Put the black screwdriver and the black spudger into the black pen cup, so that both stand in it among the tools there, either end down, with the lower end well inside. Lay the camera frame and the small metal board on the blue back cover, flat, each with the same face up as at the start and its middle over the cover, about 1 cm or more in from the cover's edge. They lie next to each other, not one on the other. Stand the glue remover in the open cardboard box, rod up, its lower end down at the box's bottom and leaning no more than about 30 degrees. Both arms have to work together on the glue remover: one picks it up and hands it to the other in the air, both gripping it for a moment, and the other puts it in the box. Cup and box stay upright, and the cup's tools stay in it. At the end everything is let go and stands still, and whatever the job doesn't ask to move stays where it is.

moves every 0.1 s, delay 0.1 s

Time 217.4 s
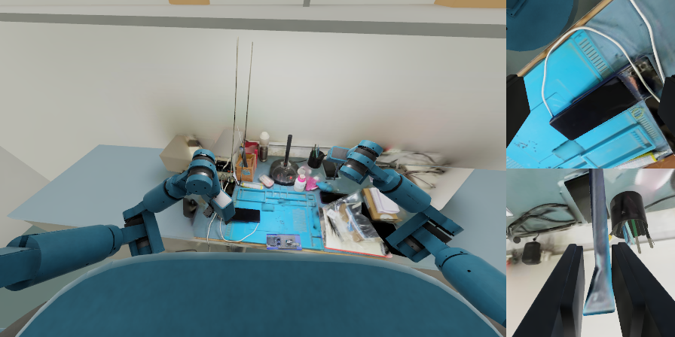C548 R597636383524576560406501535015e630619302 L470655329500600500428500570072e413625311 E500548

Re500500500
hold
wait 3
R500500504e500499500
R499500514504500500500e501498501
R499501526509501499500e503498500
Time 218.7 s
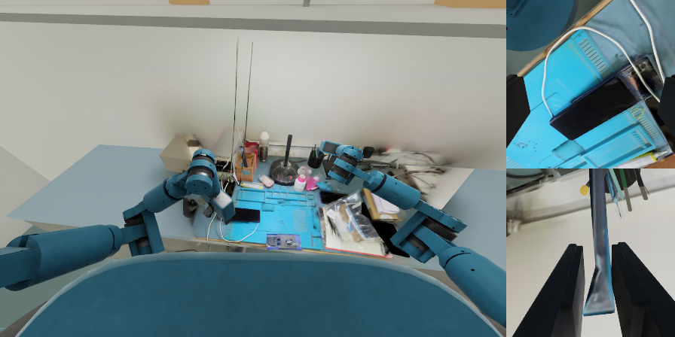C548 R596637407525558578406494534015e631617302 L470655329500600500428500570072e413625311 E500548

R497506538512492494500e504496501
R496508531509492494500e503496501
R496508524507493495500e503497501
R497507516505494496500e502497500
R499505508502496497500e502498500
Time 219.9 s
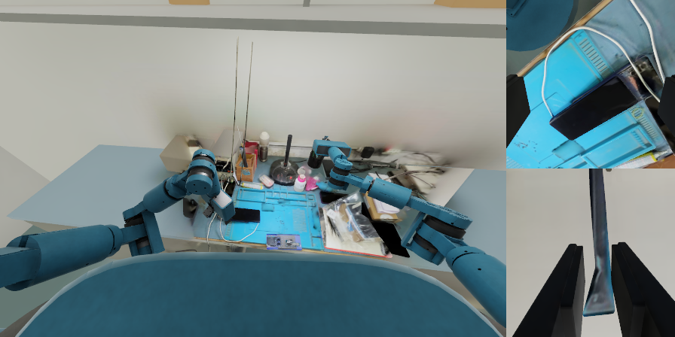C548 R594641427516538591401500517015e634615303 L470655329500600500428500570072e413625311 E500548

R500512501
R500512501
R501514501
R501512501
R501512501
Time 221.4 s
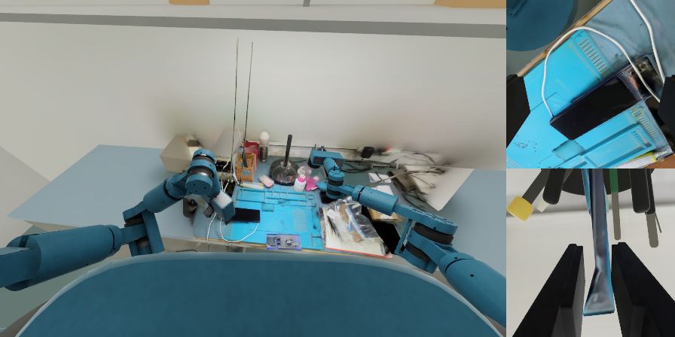C548 R595661430516537591402500517015e628621301 L470655329500600500428500570072e413625311 E500548

R501512501
R501511501
R500511501
R500506500501501500516
R500501500501501500516
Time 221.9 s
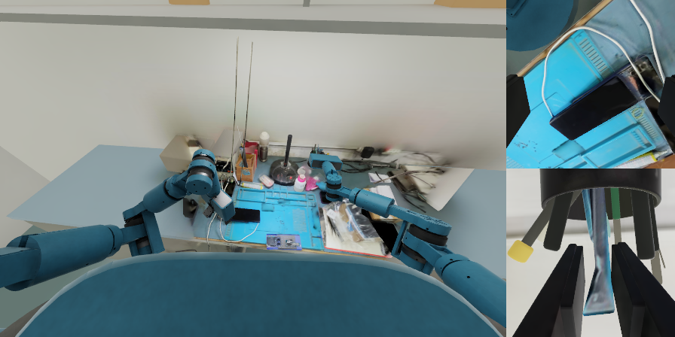C548 R595667431516537591402500518019e625622300 L470655329500600500428500570072e413625311 E500548

R499501500500500500507
hold
hold
hold
R500487498
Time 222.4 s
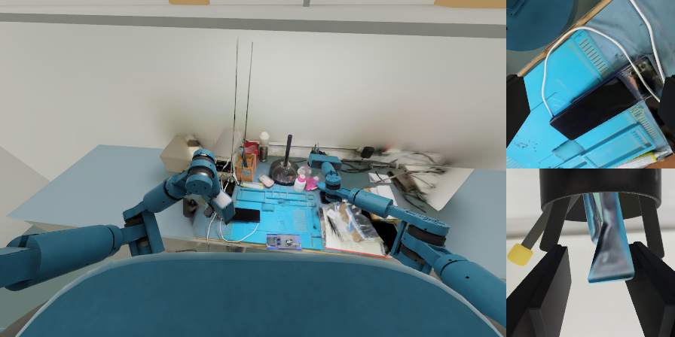C548 R595668431517537591402500518030e625622300 L470655329500600500428500570072e413625311 E500548

R500474496
R498472491496500501540
R497475486491500502540
R497476483488499502530
R496476480485499503514
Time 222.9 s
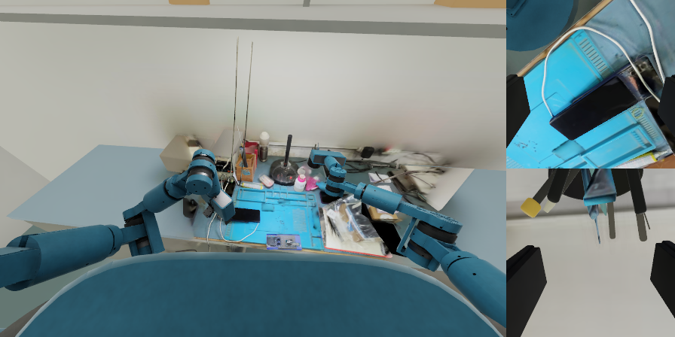C548 R594657425516546587402501518065e631618302 L470655329500600500428500570072e413625311 E500548

R496475480485500503500
R496475480485500503500e501485511
R495476479485500503500e497486511
R495477479485500504500
R497485489492500502500
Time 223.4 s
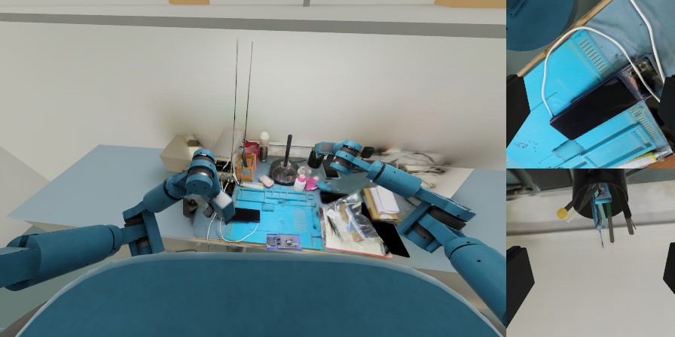C548 R593646412513571569402501518073e634609307 L470655329500600500428500570072e413625311 E500548

R499493500
hold
hold
hold
hold
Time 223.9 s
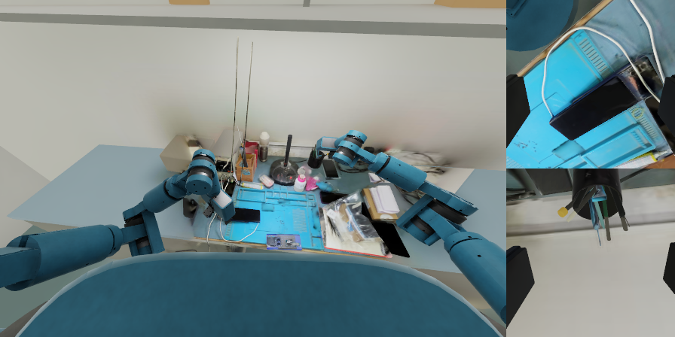C548 R592642411512574566402500518073e634606309 L470655329500600500428500570072e413625311 E500548

hold
hold
hold
hold
hold
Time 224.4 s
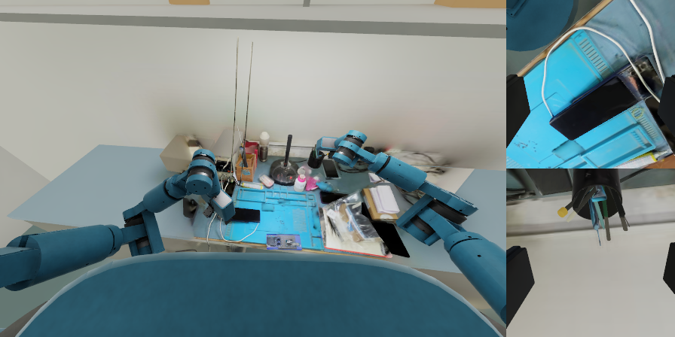C548 R592642411512574566402500518073e634606309 L470655329500600500428500570072e413625311 E500548

hold
hold
hold
hold
hold
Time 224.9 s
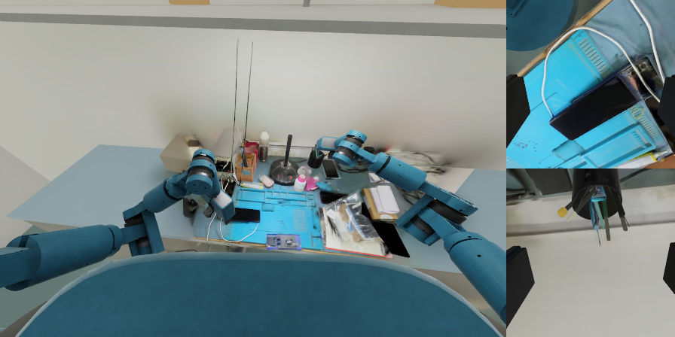C548 R592642411512574566402500518073e634606309 L470655329500600500428500570072e413625311 E500548

done
